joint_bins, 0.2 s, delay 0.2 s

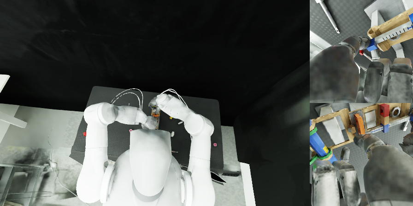R joints 108 -4 -50 61 -71 12 11, 504 10 143, -22 -8 -97, -82 -52 23, 19, tips -41 -83 194, -37 -107 193, -21 -77 97, -3 -80 91, 17 -87 79. L joints 112 -10 -60 88 -106 -31 18, 349 21 115, -3 1 -100, 10 -99 -1, 7, tips -39 93 188, -39 106 190, -20 80 100, 0 82 92, 19 85 84. Camera 52 -12 1242, 43 2 -90, 10 -99 2

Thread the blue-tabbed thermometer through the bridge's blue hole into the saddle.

128 128 128 128 128 128 128 54 128 128 128 128 128 128 128 128 128 128 128 128 128 128 128 127 129 129 124 129 128 131 0 128 128 128 128 128 128 128 128 128 128 128 128 128 128 128
